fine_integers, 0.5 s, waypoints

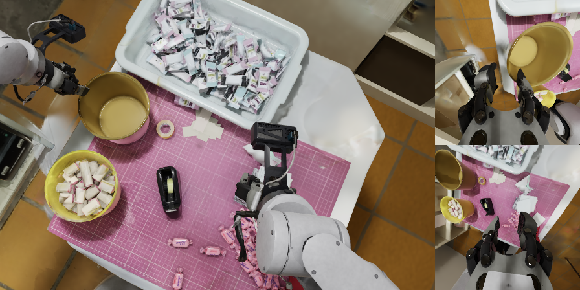R 414 5 270, 35 33 -88, 39 -90 -19, 40. L 436 450 146, 23 -16 -96, -8 -99 15, 39. Camera 288 20 1014, 20 10 -98, 46 -89 0
41441,463,26960,-27563,-5117,-6031,3971,43580,45036,14591,29620,-930,3489,3936

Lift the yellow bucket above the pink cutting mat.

41442,470,26965,-27565,-5119,-6038,4000,24619,42325,15223,28607,-70,3405,4030
